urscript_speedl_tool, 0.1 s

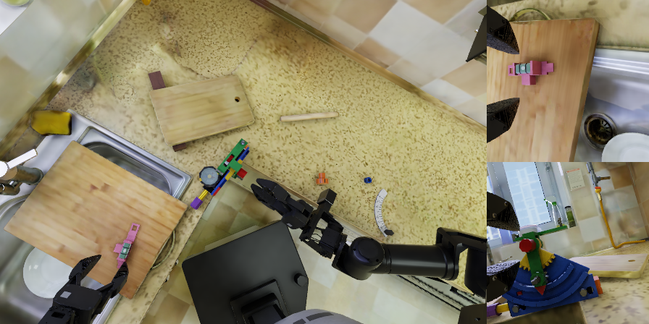R 133 669 72, -80 0 60, -16 96 -22, 41. L -244 725 -128, 14 87 48, -96 -1 29, 60. Camera 799, 14 97 19, 99 -14 0

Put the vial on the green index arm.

speedl(in_tool([0.000, 0.000, 0.000, 0.00, 0.00, 0.00]), a=5) # right
rq_move(140) # right
speedl(in_tool([-0.003, 0.002, 0.060, -0.03, 0.00, 0.01]), a=5) # left
rq_move(96) # left
